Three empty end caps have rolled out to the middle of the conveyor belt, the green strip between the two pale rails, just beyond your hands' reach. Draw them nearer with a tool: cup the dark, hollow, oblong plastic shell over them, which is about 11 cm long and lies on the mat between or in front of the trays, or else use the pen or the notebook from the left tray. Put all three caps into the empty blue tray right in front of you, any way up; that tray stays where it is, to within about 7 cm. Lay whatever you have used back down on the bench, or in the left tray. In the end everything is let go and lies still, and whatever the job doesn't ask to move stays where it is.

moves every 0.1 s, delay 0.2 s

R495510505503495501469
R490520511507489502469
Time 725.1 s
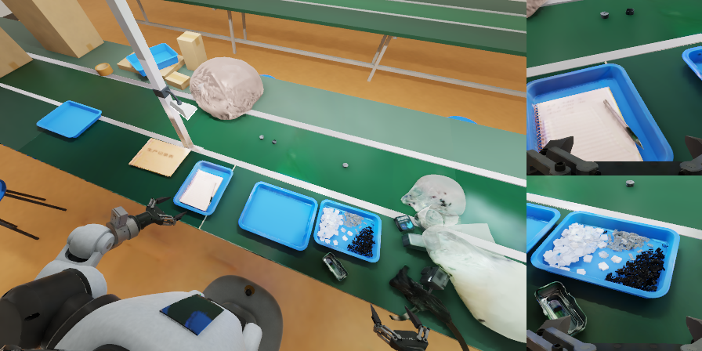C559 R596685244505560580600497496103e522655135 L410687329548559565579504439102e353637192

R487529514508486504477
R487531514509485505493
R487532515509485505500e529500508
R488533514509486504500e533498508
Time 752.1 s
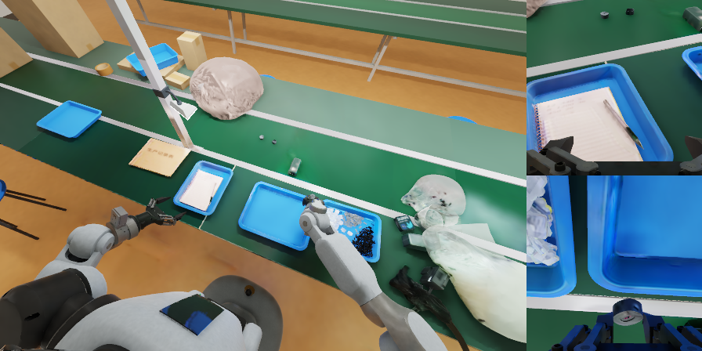C559 R554714347517574565403500526026e581644221 L410687329548559565579504439102e353637192

R483508488500498500490
R484514488
R482518486499498500490
R484513490
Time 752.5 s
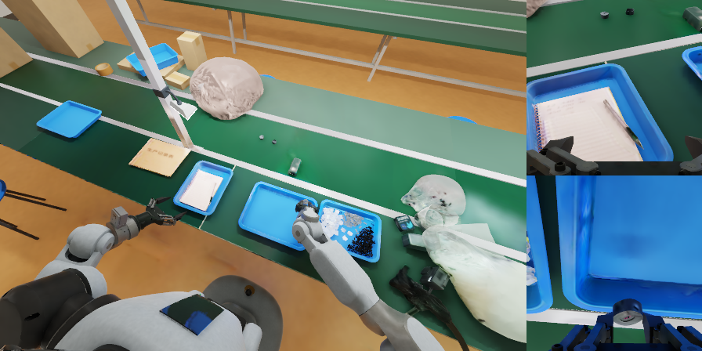C559 R547716342515574565403500523026e581645219 L410687329548559565579504439102e353637192

R491507494
R493507496
R496508497
R495510496
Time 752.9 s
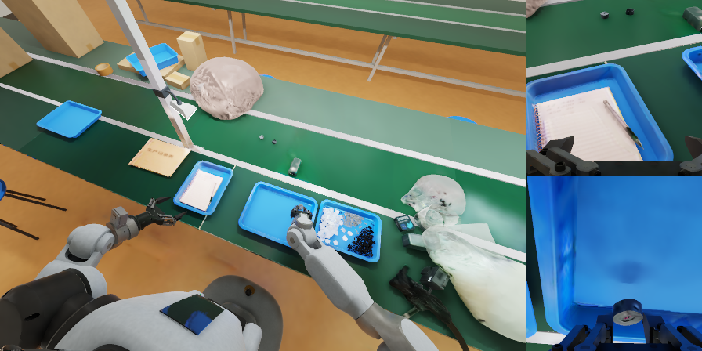C559 R543721339514575565402500522026e580647218 L410687329548559565579504439102e353637192

R497509497
R496507498
R497507498
R497507498
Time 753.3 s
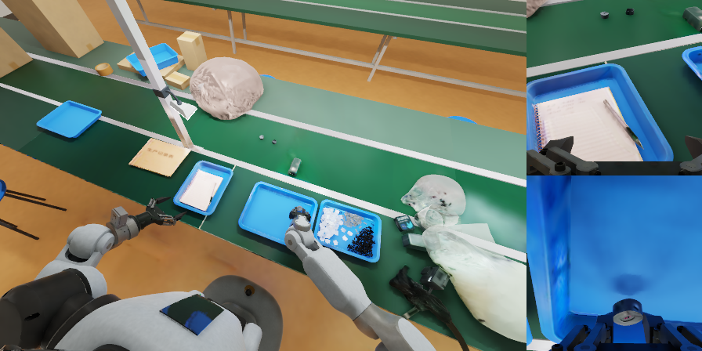C559 R541723338515575565402500522026e579648217 L410687329548559565579504439102e353637192

R497507498
R497506498
R498504498500499501516
R499502499500499501516
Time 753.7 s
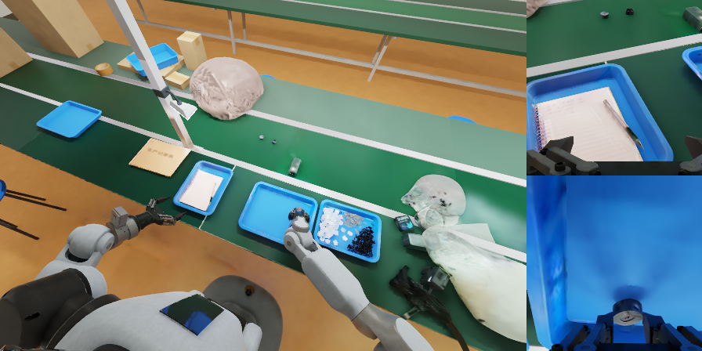C559 R541726337515575565402500522026e578649217 L410687329548559565579504439102e353637192

R501502499500500500514
R500501499500500500505
hold
hold
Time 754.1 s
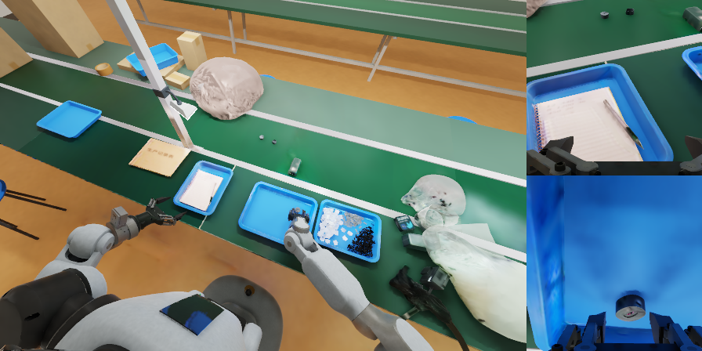C559 R540726337514575565402499521040e579649217 L410687329548559565579504439102e353638192

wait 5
R504488496 L513503506500499500471
R509476491 L526506512499498500471
R515469488501502499529 L536504515500499500479e490518530
R517470486501503499529 L536504515500499500495e488516533
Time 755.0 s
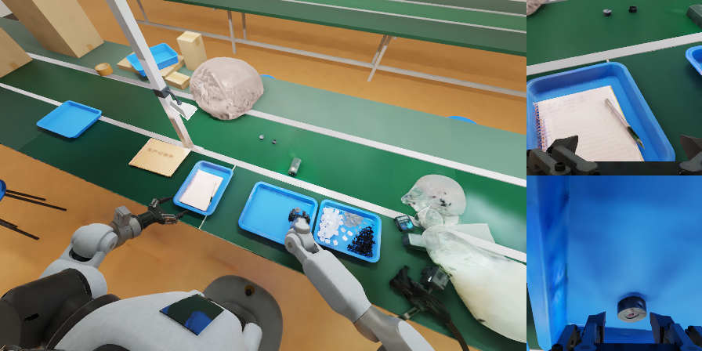C559 R541724335513575565402499521041e580647215 L413689331546560565580504440086e353640195

R516473483501503500521 L536506513
R512480490501502500506 L524503509
R513484488501503500500 L522504510500499500500
R518483482501505500500 L527508514e481504544
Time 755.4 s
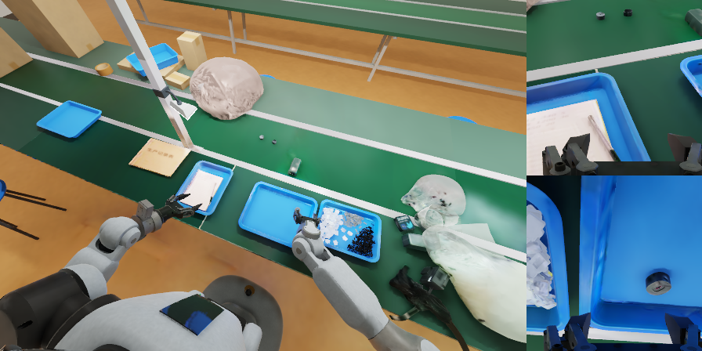C559 R548713329516574565403500525069e585641207 L427691337545560566581503441073e349648209

R522481478502507499500 L535507514499499499500e474499558
R513487486501505500500e502496483 L522507509
R512488486501504500500 L523506509499500501500
R518485482501505500500 L527508513499498501500e496508548
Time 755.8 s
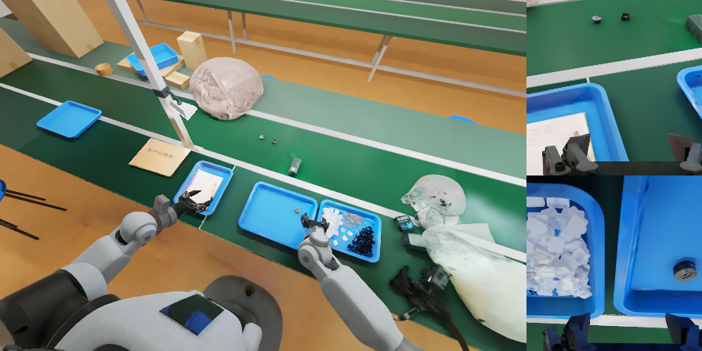C559 R555707323521573565405500531069e587638201 L436693342543561566582503443073e345650223

R521483478501506500500 L533508515
R514487486501505500500 L522507509
R509491489501503500500 L522506510499499500500e505506536
R509492490501503500500 L527508513498498500500e508508546
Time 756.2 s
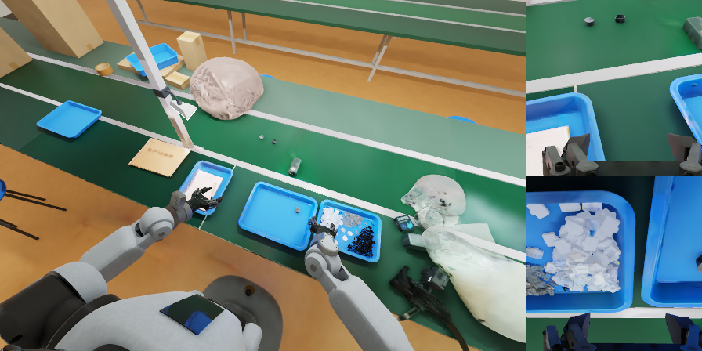C559 R562702316526572564407500538069e589634194 L447695347542562567583503445073e345655240

R512491488501504500500 L532507516499499501500
R507493492 L521507511
R503497497 L522506511500499500500
L527509513499498500500e521511531
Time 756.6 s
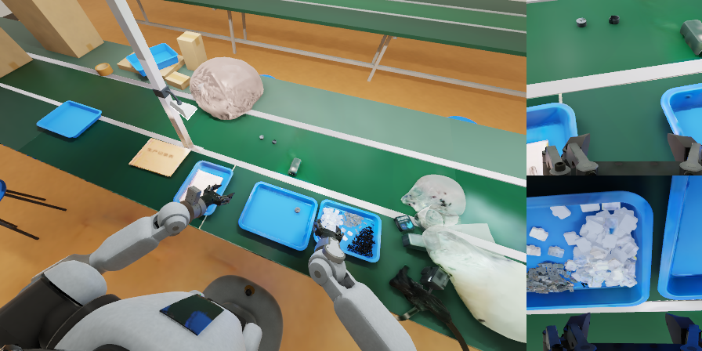C559 R566698312529571564409499542069e590631190 L458698352540563566584502446073e350659255

L533509515499498500500e526512536
L521506511
L522507510499499500500
L527508514499498501500e526509525
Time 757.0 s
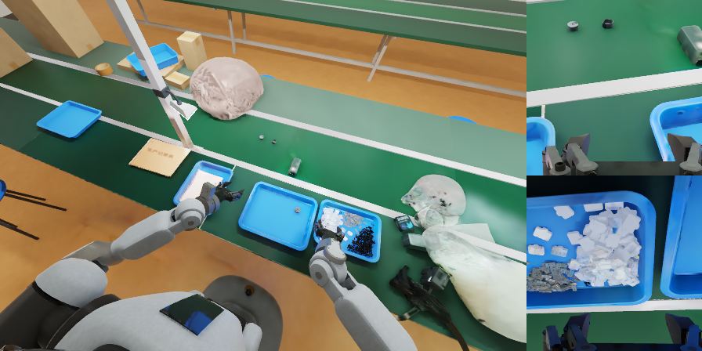C559 R566698311529571564409499542069e590630189 L468700357539563567586502448073e358664266

L532508516499498500500e530507531
L521506511
L521508510499498501500
L527508514e527503524
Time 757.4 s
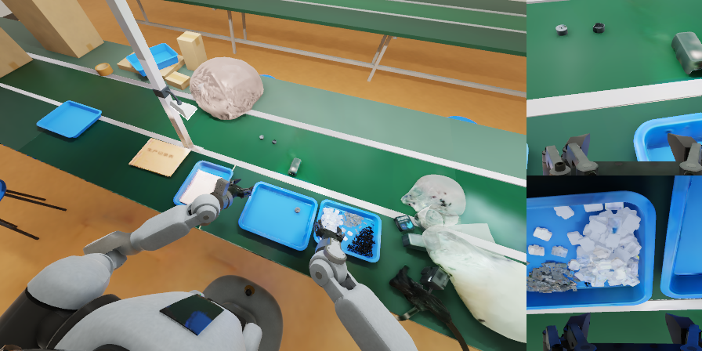C559 R566698311529571564409499542069e590630189 L480703363538564567587501450073e370667276

L533508516499498500500e529499530
L518507513
L521508510
L527509514499498501500e527497522
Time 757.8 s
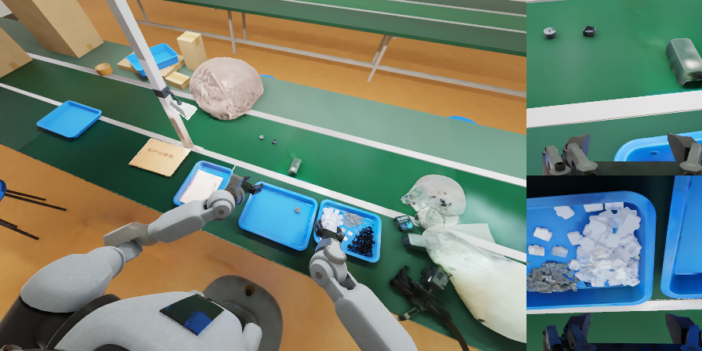C559 R566698311529571564409499542069e590630189 L489705368536565567588501452073e379668283

L533508516e532495527
L520506513
L519508511499498501500
L526509514e528492520
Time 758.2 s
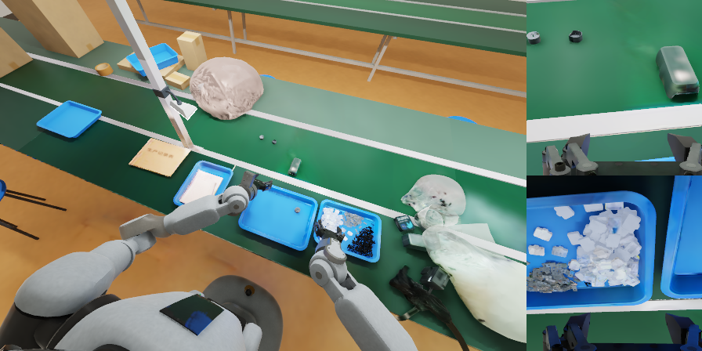C559 R566698311529571564409499542069e590630189 L501708373534565567589501454073e390667292

L533508516499498500500e532488525
L518507513
L520507511500498501500
L525509514499498501500
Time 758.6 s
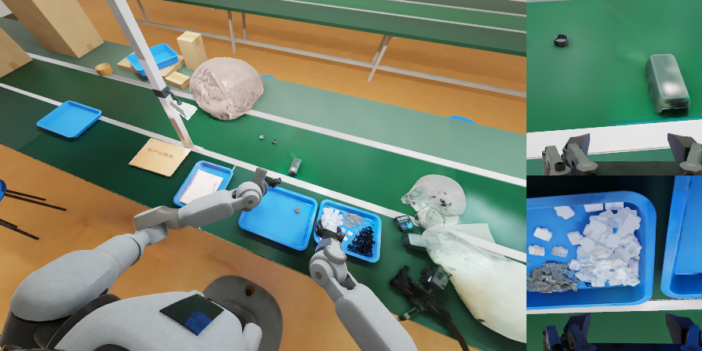C559 R566698311529571564409499542069e590630189 L512710378533566567590500456073e401665298

L532509515499498500500e535486519
L519508513e521484519
L517510513500498502500
L521513512
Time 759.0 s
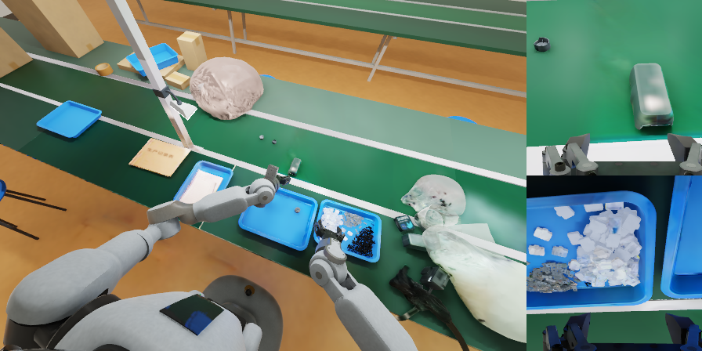C559 R566698311529571564409499542069e590630189 L522713383531567568591500458073e412662302

L523511510
L513511511499498501500e520487510
L510508508e515486511
L508505508
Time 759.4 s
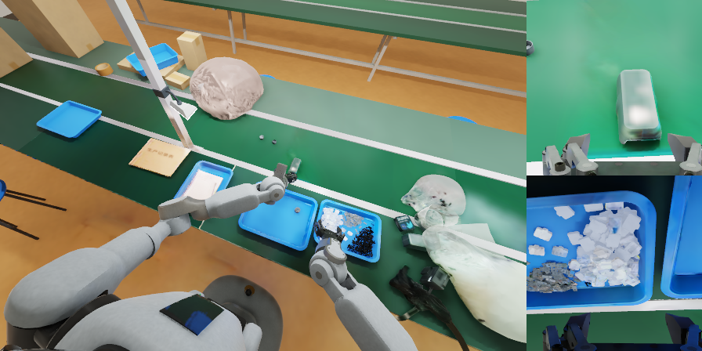C559 R566698311529571564409499542069e590630189 L530717386530568567591500460073e421659305

L507508505
L506507504
L506504504
L504503504e507491506
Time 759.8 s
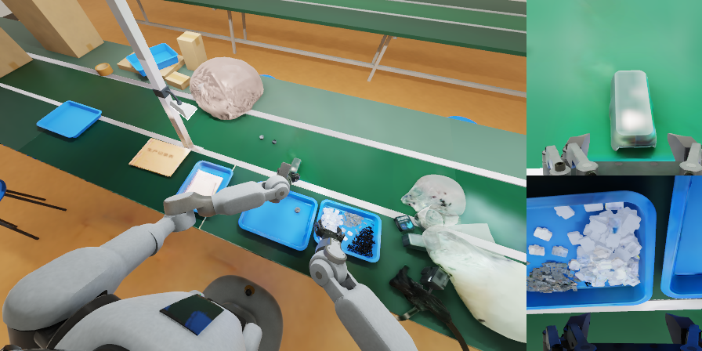C559 R566698311529571564409499542069e590630189 L533719389529568567592500461073e426656307

L504503503e506490507
L503502504
L503503503500499501500
L505503501
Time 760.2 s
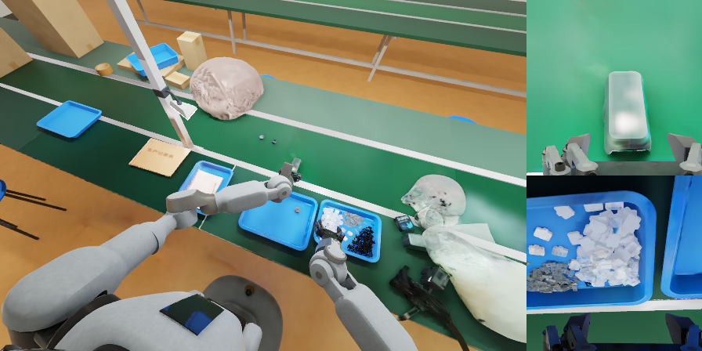C559 R566698311529571564409499542069e590630189 L535721390528568568592501461073e428653308

L503501501
hold
hold
hold
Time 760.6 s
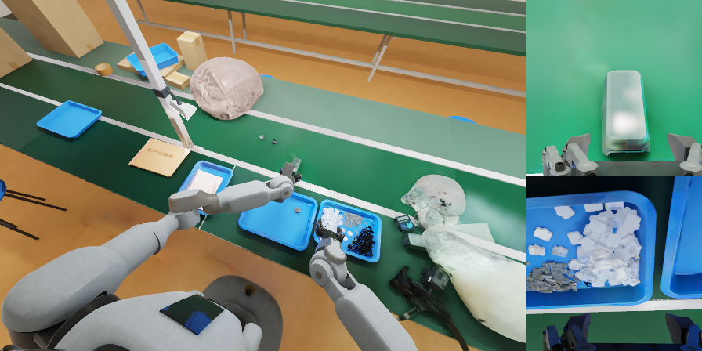C559 R566698311529571564409499542069e590630189 L536722390528568568592501461073e430653308

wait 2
L501505502
L501511505500499500500
L500514506
L499513506
L499510506
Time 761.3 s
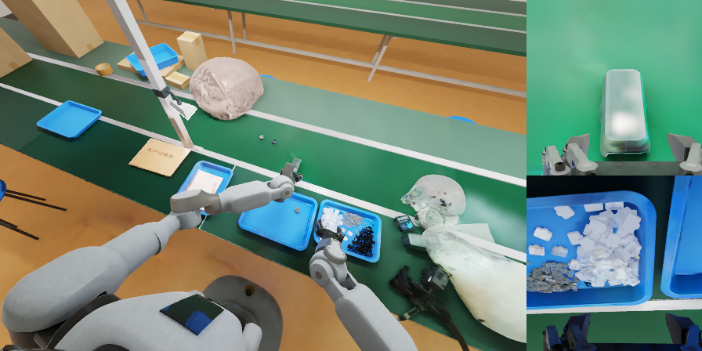C559 R566698311529571564409499542069e590630189 L537724392528568568592500462073e432653308

L499507505
L500503503500499500460
L500501502500499500460
L500500501500499500463e500496503
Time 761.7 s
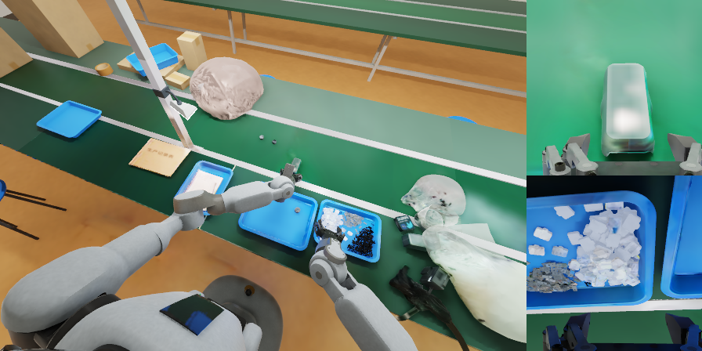C559 R566698311529571564409499542069e590630189 L537728393527568568593501462063e435652307

L499500500500500500476e499496504
L498500501501500500476
L497500502500499500476
L500493499
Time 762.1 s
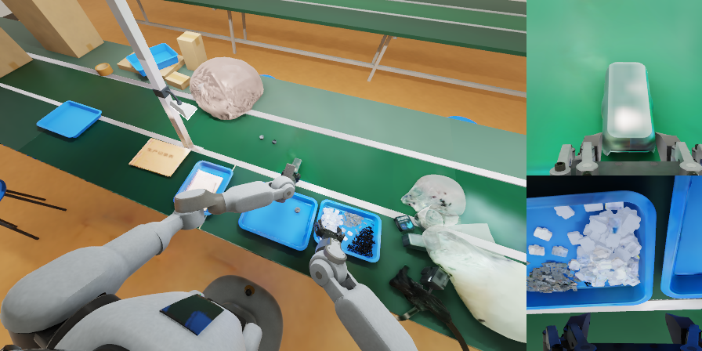C559 R566698311529571564409499542069e590630189 L537727394527568568593501463050e435651308

L501485499
L502480501
L501481501
L500489500
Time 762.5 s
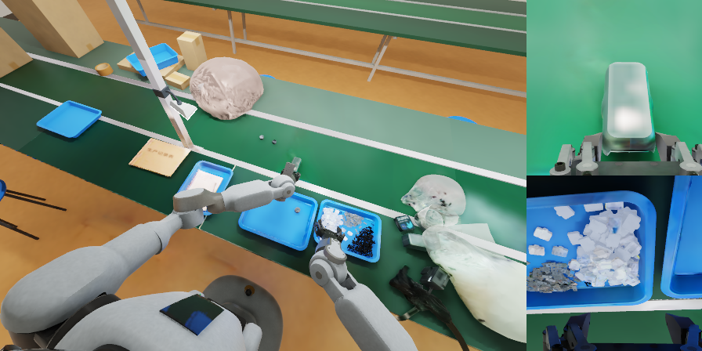C559 R566698311529571564409499542069e590630189 L537724393526569568593501463050e434651308

L501495501
hold
hold
L492500511500501500490
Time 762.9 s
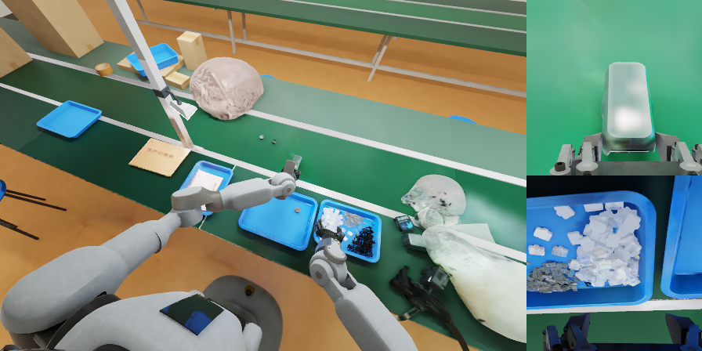C559 R566698311529571564409499542069e590630189 L537721393527568568593501463050e433650310

L485500520
L476501530501501501490
L477502530
L478501528501501500490
L478501528
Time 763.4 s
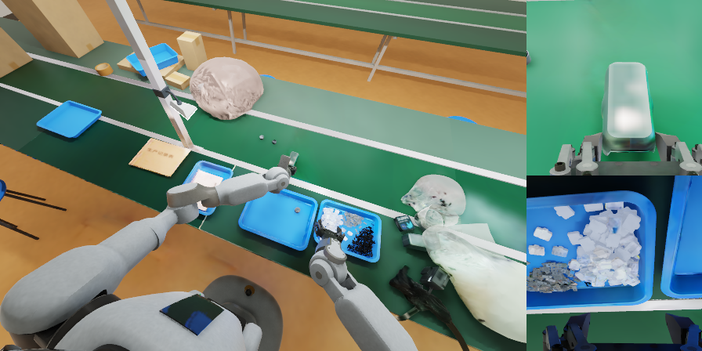C559 R566698311529571564409499542069e590630189 L532721401528568567592500461050e429649312

L478502529500501501490
L478501530500502501490
L476501531
L474503531
